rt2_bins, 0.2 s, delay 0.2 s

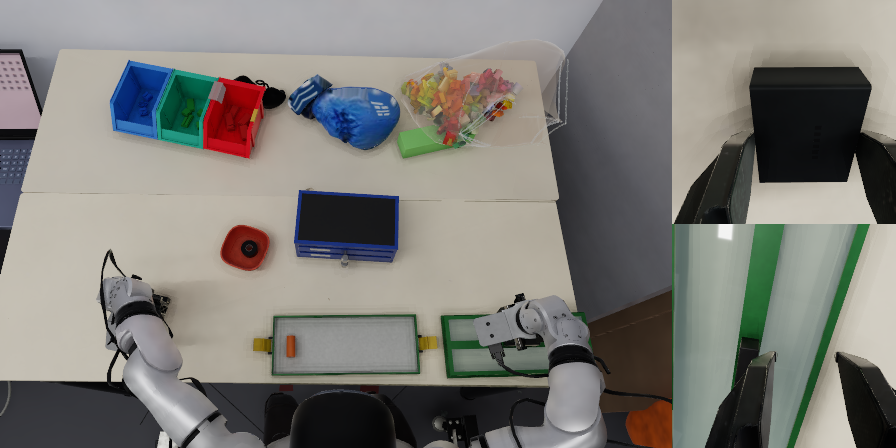R 252 -303 72, 9 11 -99, 95 28 12, 30. L 273 373 20, 9 -2 -100, 20 98 0, 46. Camera 63 20 1018, 37 0 -93, 3 -100 2

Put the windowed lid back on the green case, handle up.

0 126 122 128 129 131 122 162 128 128 128 128 128 128 255
